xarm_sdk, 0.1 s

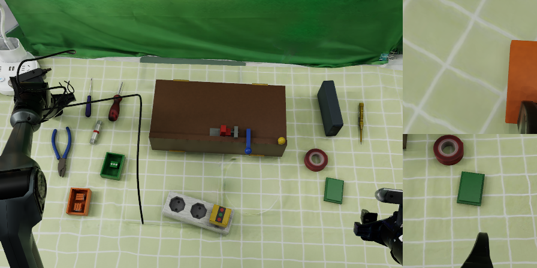R 248 -330 178, 58 0 -82, 0 -100 0, 58. L 511 437 18, 29 17 -94, 50 -87 0, 11. Camera 11 9 1027, 42 3 -91, 7 -100 0
right.set_servo_cartesian([247.5, -329.9, 178.5, 179.8, -35.4, 0.3])
right.set_gripper_position(498)
left.set_servo_cartesian([510.9, 437.1, 18.2, -179.9, -19.8, 29.7])
left.set_gripper_position(96)

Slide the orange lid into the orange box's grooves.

right.set_servo_cartesian([247.4, -329.8, 178.4, 179.8, -35.4, 0.2])
right.set_gripper_position(508)
left.set_servo_cartesian([510.0, 437.1, 20.9, -180.3, -19.5, 29.9])
left.set_gripper_position(30)
